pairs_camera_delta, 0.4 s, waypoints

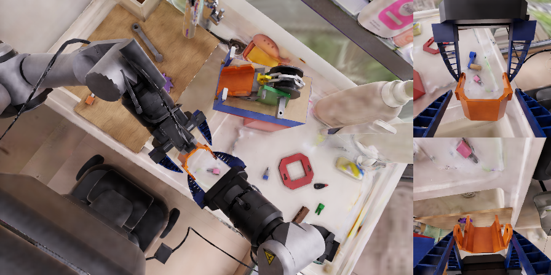R -9 75 613, -55 -43 72, -73 66 -16, 86. L -34 45 604, 48 65 59, -72 68 -16, 100. Camera 743, 15 -8 -98

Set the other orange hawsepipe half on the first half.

R: position x=+0 y=+0 z=+0 grip=-40 | L: position x=+3 y=+4 z=+2 rotation rx=+0.0 ry=+0.3 rz=+0.2 grip=-42
